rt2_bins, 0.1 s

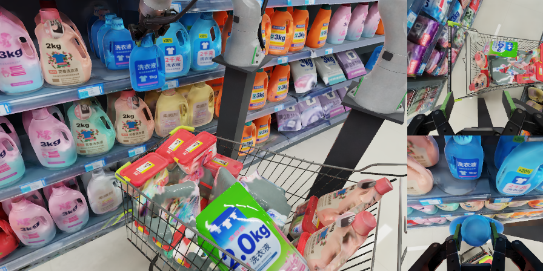R 365 -497 1131, -31 -55 -78, -90 43 6, 53. L 349 342 1405, 48 0 -88, 2 -100 2, 88. Camera 1058 193 1454, -68 -40 -61, -56 83 8

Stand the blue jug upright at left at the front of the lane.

0 126 127 127 128 129 127 216 128 128 128 128 128 128 0
